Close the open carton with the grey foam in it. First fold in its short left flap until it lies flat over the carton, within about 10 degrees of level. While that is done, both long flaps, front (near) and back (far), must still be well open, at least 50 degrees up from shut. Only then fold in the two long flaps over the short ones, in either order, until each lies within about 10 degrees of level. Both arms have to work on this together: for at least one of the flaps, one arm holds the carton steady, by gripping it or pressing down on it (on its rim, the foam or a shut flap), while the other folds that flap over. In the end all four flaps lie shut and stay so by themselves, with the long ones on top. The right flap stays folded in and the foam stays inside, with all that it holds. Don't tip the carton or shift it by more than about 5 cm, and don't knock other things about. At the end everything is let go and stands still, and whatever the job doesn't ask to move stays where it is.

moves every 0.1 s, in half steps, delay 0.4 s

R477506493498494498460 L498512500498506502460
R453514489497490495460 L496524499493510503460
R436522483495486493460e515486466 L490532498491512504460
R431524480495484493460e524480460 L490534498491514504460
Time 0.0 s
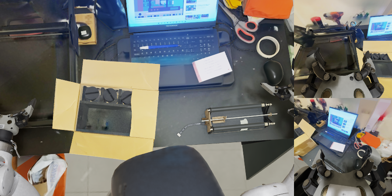C579 R598740314443531576580499560121e601759205 L401735293504529596600500495120e440761182

R429528477494482491460 L491536496491514504460
R429526479493484493460 L491536496491514504460
R426522481493484493460e518486483 L492536498489514504460e450480476
R429522479495484493466e522484484 L492536498489514504465e444478472
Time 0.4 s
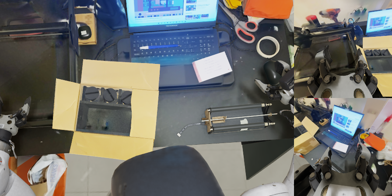C579 R589742312439534572576497565071e602758202 L401740293511533594599502487071e436760181

R429524477496482491482 L497540495489516504480
R429524479493484493500 L499540496489516504500
R428522481493484493500 L498538498491514504500
R428522481495482493500e517490506 L500536500491514504500e451470480
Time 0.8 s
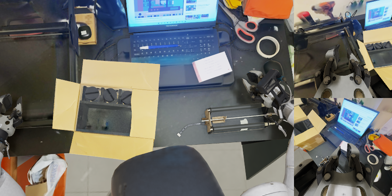C579 R575746308434540564568496573010e605756198 L399746292520539590597504477012e428757179

R428520481497482493500e521490508 L502536498491514502500e444464476
R429522479495484493500 L501542494489516506500
R429522479495484493500 L505542495489516504500
R428520481495482493500 L507536497489516504500e458468494
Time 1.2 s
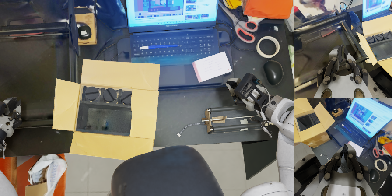C579 R563751305430545555560495580000e606755198 L399753291527545585594505467000e422754177

R430520484495484493500e514496531 L509534498491514504500e453462490
R430520484497484493500e513496535 L511536494489514506500
R428520481498482491500 L516540493489516504500
R428520483495482493500 L515532497491516504500
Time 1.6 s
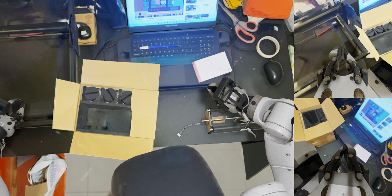C579 R547756301426551545549495587000e609754201 L400761291536551578590505456000e412748174

R430522484495484493500 L517528497491514504500e459460502
R431524486497484493500 L523526497491516504500e453452499
R429522486497484493500 L522532490489516506500
R431524488495484493500e487504554 L526528493489516506500
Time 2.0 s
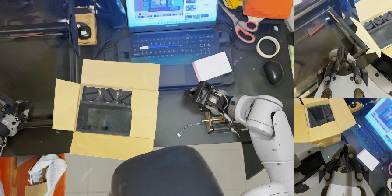C579 R533760297425556535539496592000e610755208 L402768290542558570584505446000e406743174

R431524488495484495500e487502556 L527518497491516504500e471468514
R440524492497486493500 L527514497491514504500e467460512
R458514494499490496500 L515514495493508505500
R464512495498492498500 L515510497495508503500
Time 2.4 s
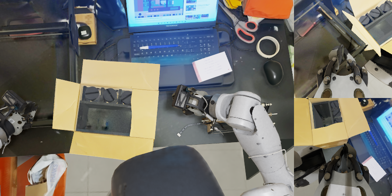C579 R519766294425561525529497596000e607757217 L407773289547563561578503437000e399737175

R468514498496492497500e494496531 L515506499496508501500e480472508
R470514498496492497500e498494532 L515504499496506501500e476466507
R478512500499494496500 L509508496495506503500
R480510500 L511506498498506502500
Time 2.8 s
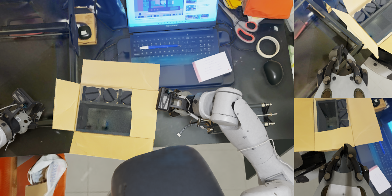C579 R510769292425564517521498598000e604757224 L411775289550567555573502431000e395732177

R484506499500496500500 L508502500e487478505
R486506499e503494517 L506502499498502502500e483472505
R485506501498498498500e504492519 L503504496495504503500
R490510500499496496500 L506502499
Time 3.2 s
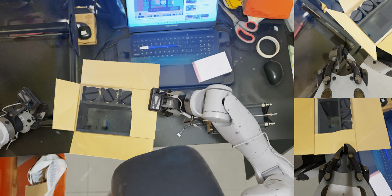C579 R504773292426566512516499599000e602757230 L414776288552569550569501427000e392727179

R490508500 L506502499498504500500
R492504500 L504504499e489478506
R494500499 Le487478502
L496502497
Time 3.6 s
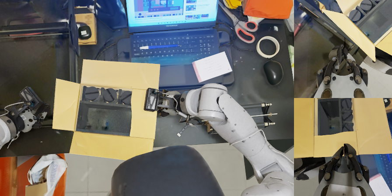C579 R501774292426567511514500599000e601756232 L415777288553570548568500426000e390724180

hold
hold
hold
hold
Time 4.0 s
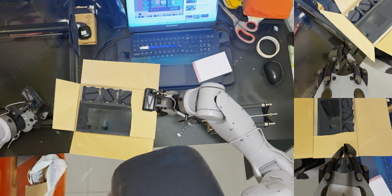C579 R500775292427567510513500599000e601756234 L416777288554570547566499425000e389722181

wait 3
R498514500 L504504501
R498528502 L508506500
R498532498 L518510500
R501526496 L527514497e496492499
R500516498 L540488494e489476496
R503512496 L544460493
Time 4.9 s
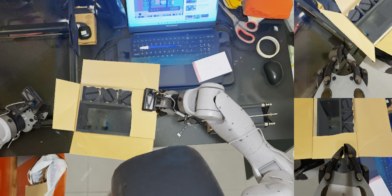C579 R500776292426567510513499599000e600757233 L416777288553570547566499425000e389721181

R505512497 L533460497
R505512497 L538466495
R505512497 L550462494
R505512497 L544468495
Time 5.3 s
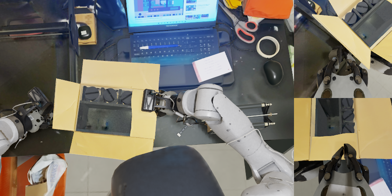C579 R499778292426566510513499599000e600757232 L422776288553570547567499426000e388720180

R505512497 L548482495
R505512497 L560490496
R505512497 L556492495
R505512497 L556506493
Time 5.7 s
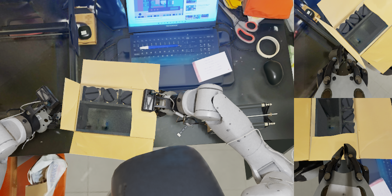C579 R499778292426566510513499599000e600757232 L431769287553571546566499425000e386717180

R505512497 L562516494
R505512497 L555516491
R505512497 L547528491
R505512497 L548546493
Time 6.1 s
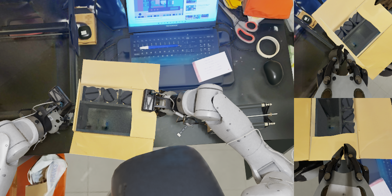C579 R499778292426566510513499599000e600757232 L441767286553571547567500426000e387718180

R505512497 L542540492
R505512497 L528534493
R505512497 L519536498
R505512497 L513536495
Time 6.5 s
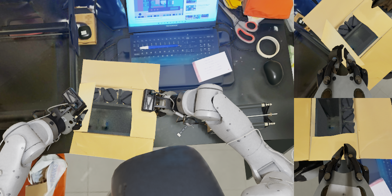C579 R499778292426566510513499599000e600757232 L451772286553571548567500426000e389723181

R505512497 L505528497
R516498501 L498516498
R528486504 L498512498
R549482518 L497512495
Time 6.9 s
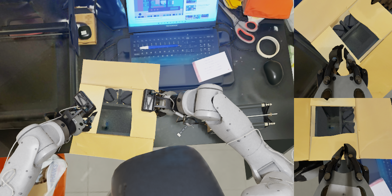C579 R499778292426566510513499599000e600757232 L456778285553570547566500425000e392728182

R559480532 L497512495
R564500546 L497512495
R559516551 L497512495
R548528555 L497512495
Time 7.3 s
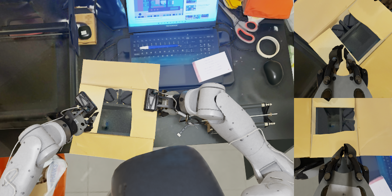C579 R502777292426567509512500599000e602756233 L457780285554569548566500425000e393729182

R537532559 L497510495
R524536562e500488531 L497510495
R514534564e494486540 L497510495
R497536563 L497510495
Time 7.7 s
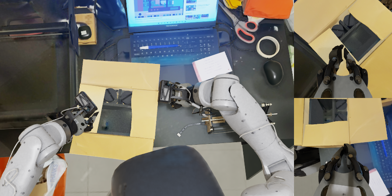C579 R513779300427567509512500599000e607753234 L457780285554569548566500425000e393729182

R483532562 L497510495
R455518550 L497510495
R440508543e461490551 L497510495
R445474532e479480551 L497510495
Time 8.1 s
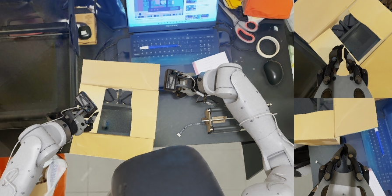C579 R517787311427568509513500599000e606751239 L457780285554569548566500425000e393729182

R466450528 L497510495
R483430513 L497510495
R490422498 L497510495
R496428479 L480494490
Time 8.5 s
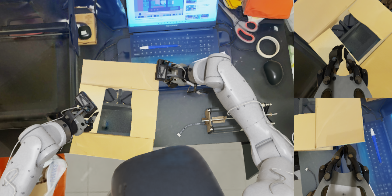C579 R509791320427567509513500599000e598751247 L457780285554569548566500425000e393729182

R496428469e533482500 L462478486
R496448458e534486493 L443476480
R499470455 L435478477
R499480455 L436486473
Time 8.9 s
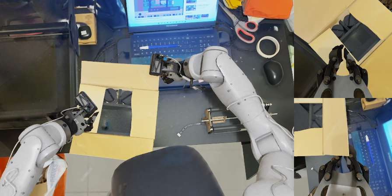C579 R506780321427568509513501599000e598748252 L457780285554570547566500425000e392728182

R497488454 L439500469e485452462
R495494452 L438512465e489452465
R493498452 L438520463
R493510456 L450526455
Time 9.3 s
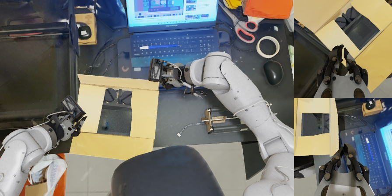C579 R505771313427567510513499599000e604746250 L446776280554570546566499425000e388719176

R494520460 L460532445
R494526460 L465534442
R490524467 L484530440
R491520476 L501524443
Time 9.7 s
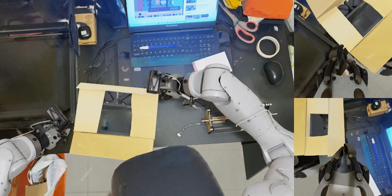C579 R503770304427567510513499599000e606747246 L435778273554570547566499425000e385708171

R491514482 L513522444
R491512486e493512486 L510520453
R492506490e492510490 L506512469
R495504495 L514504480e500480512
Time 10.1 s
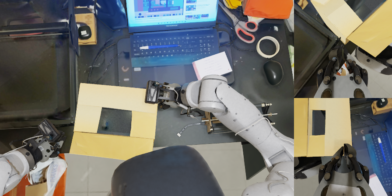C579 R502775297427568510513499599000e608749242 L429784263553570548567500426000e383692171

R500504500 L519500486
R502504500 L521500488
R502506500 L516500493
R502508500 L516500491
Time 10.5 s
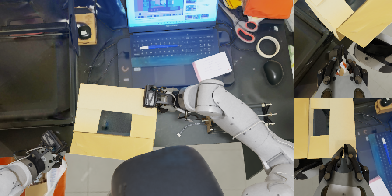C579 R500777295427567510513500599000e607751240 L431787255553571547567500425000e382683175

R502508500 L514500491
R504510501 L514500491
R504512501 L514500493
R504512501 L511500496
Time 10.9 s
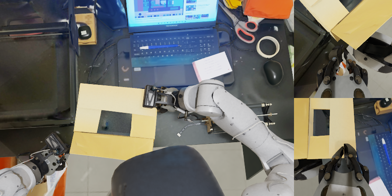C579 R500777295426567510512499599000e607751240 L434787253553570547566500425000e382681176

R504512499 L504500499
R506512499
R506512499 L504498501
R506512499 L502498500
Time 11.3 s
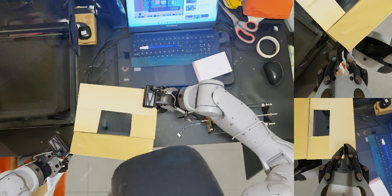C579 R500777295426566510512499599000e607751240 L436788252553571547566500425000e382681176

R504512499 L502498500
R504512499
R506512499
R506512499
R506512499
R506512499
R506512499
R506512499
R506508499 L517500497
R506506499 L534500495
R504506499 L533470500
R504508499 L518442510
R504508499 L506434522
R506508499 L502436531
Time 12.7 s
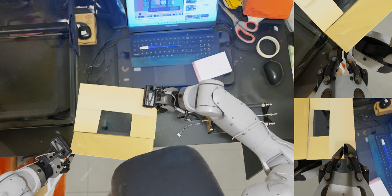C579 R500777295426566510512499599000e607751240 L438788251553571547566500425000e382680177

R506508499 L500460522
R504508499 L503466537
R504508499 L508462553
R504508499 L505468544
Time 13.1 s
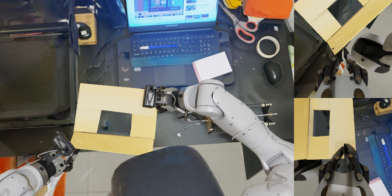C579 R500777295426566510512499599000e607751240 L442778253554571546566499425000e384671180

R506508499 L503480547
R506508499 L504486560
R504508499 L502486549e487556491
R504508499 L507500548e494526529
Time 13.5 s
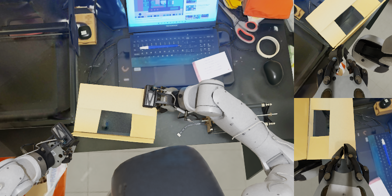C579 R500777295426566510512499599000e607751240 L442770260553571546566499425000e384670181

R504508499 L510512561
R506508499 L508510542
R506508499 L507524528
R504508499 L506528532
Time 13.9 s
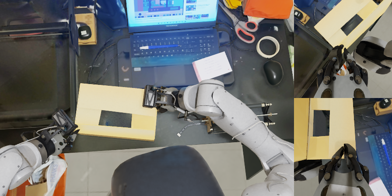C579 R500777295426566510512499599000e607751240 L443768270553571547566500425000e383677182

R504508499 L505530534
R504508499 L504520521
R506508499 L503516517
R506508499 L505514517
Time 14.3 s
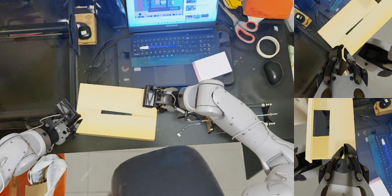C579 R500777295426566510512499599000e607751240 L445771279554570547566499425000e384674195

R504508499 L505514517
R504508499 L503512515
R504508499 L500508510
R506508499 L499508506
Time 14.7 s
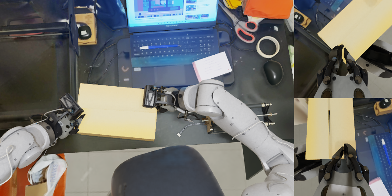C579 R500777295426566510512499599000e607751240 L446775283554570546566499425000e386674204

R506508499 L497510504
R504508499 L498512502
R504504499 L496508499
R504502499 L495504495
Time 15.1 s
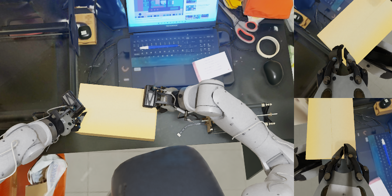C579 R500777295426566510512499599000e607751240 L447778285554571546566499425000e387675208

R504502499 L495504495
R504502501 L495504495
R504502501 L496504497
R504502501 L496504497
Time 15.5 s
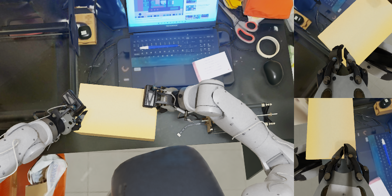C579 R500777295426566510512499599000e607751240 L447778286554569547566500425000e387675209

R504502501 L496504497
R504502501 L495504497
R504502501 L495504497
R504502501 L496504497
L496504497
L496504497
L496504497
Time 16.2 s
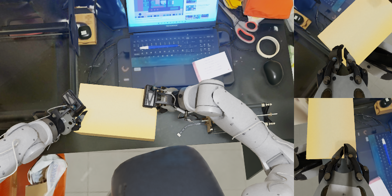C579 R500777295426567510512499599000e607751240 L447778286554570547566500425000e387675208

L496504497
L496504497
R506482499500500500536 L493484493500500502536
R513464498500500500536 L488466489500500502536
R518438500502500502540 L484440489502500498540
R522420500504500503540 L480424490504500499540
R533418500504500503540 L475420485504498499540
R537420499504500503540 L471422482504500499540
R535434501504500503540 L474434487504500499540
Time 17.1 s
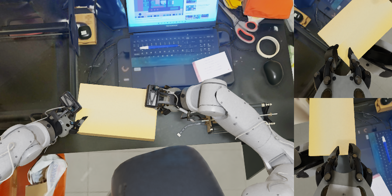C579 R503774294427568509513501599033e609749240 L445775283553572545566499425033e386674203

R528444502504500503538 L477442491507498497539
R514468501504500503523 L492464498505500497524e496546448
R502482500504500503509 L500480508505500497510
R496490499 L503490507
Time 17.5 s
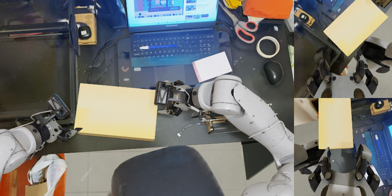C579 R510761293427568509513501599090e614744241 L439762278553572545566499425089e383675186

R494492499 L501492504
R494492499 L501492504
R494492499 L501492504
R494492499 L503492507
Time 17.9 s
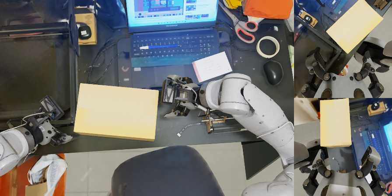C579 R514756293427568510514500599120e617741241 L437757276553571546566499425120e382682177

R494492499 L503492507
R494494499 L501492506
R496496499 L501492504
R498496500 L501492504
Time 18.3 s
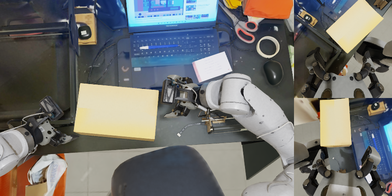C579 R514756294427568510514500599120e617741241 L437757276553571546566499425120e382682177

R496496499 L501492504
R496496499 L503492507
R498496500 L503492507
R498496500 L501492504
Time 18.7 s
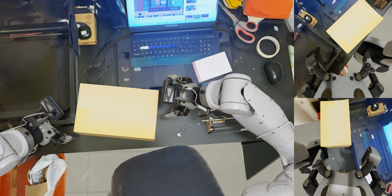C579 R513756294427567510514500599120e617741241 L437757276553571546566499425120e382682177

R498498500 L501492504
R496498499 L503492505
R496496499 L503492507
R498496500 L503492507
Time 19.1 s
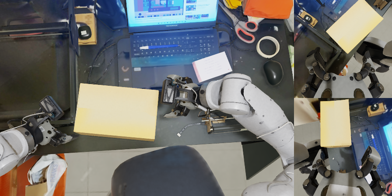C579 R513756294427567510514500599120e617741241 L437757276553571546566499425120e382682177

R498496500 L501492504
R498498500 L501492504
R498498500 L501492506
R498496500 L503492507
R496496499 L503492505
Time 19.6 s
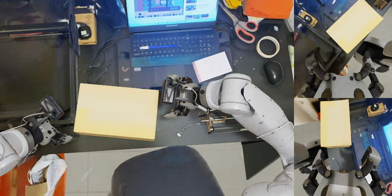C579 R513756294427567510514500599120e617741241 L437757276553571546566499425120e382682177

R496496499 L501492504
L501492504
L503492507
L503492505
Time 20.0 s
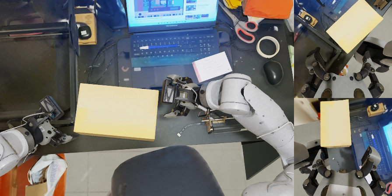C579 R513756294427567510514500599120e617741241 L437757276553571546566499425120e382682177

L501492504
L501492504
L503492505
L503492507
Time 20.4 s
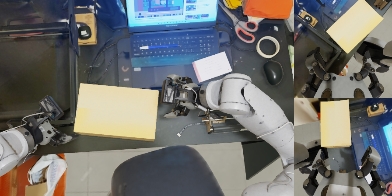C579 R513755294427567510514500599120e617741241 L437757276553571546566499425120e382682177

L503492505
L501492504
L501494504
L503492505
L503492507
